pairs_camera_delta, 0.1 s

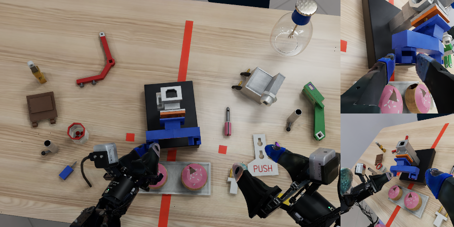R 139 73 664, -64 -62 44, 70 -24 68, 90. L -41 70 836, 45 -68 57, 72 -10 -69, 26. Camera 895, 0 -32 -95

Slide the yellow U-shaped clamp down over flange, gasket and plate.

R: position x=+0 y=+0 z=+0 rotation rx=-0.1 ry=-0.1 rz=+0.0 grip=+1 | L: position x=+1 y=-2 z=+0 rotation rx=+0.0 ry=-0.2 rz=+0.1 grip=-14
